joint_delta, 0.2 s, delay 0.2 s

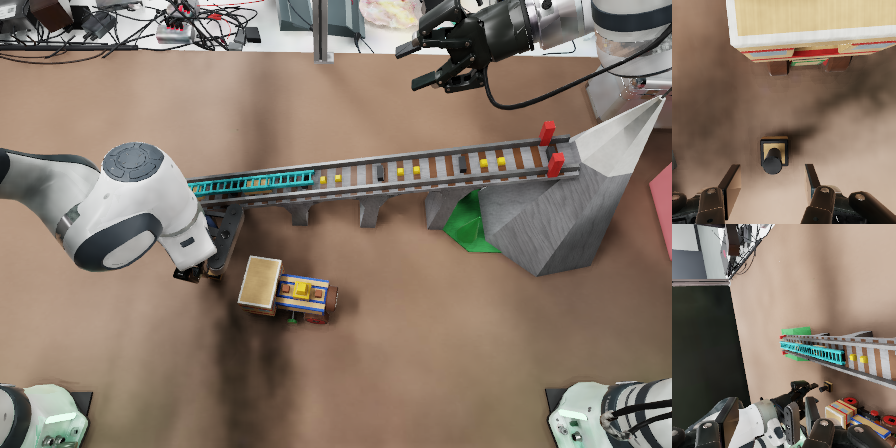R joints 58 -9 -30 -124 63 131 -1, 482 -131 414, 6 84 -55, -15 -53 -83, 58. L joints -18 0 -27 -154 1 155 57, 298 237 76, 0 -1 -100, -98 22 -1, 55. Camera -1 -5 847, 45 -3 -89, 0 -100 3

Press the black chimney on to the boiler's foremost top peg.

R500500500500500500500499 L479612552516640581393501
